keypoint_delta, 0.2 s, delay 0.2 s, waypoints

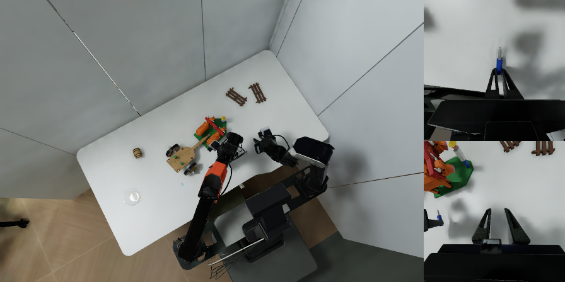R 224 1389 328, -37 72 58, 89 11 43, 25. L 74 1428 225, 0 100 0, 69 0 72, 9. Camera 1462, 0 98 22, 100 0 0

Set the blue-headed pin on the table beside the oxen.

R500500500495499497503500502 L504508501493501493505501507
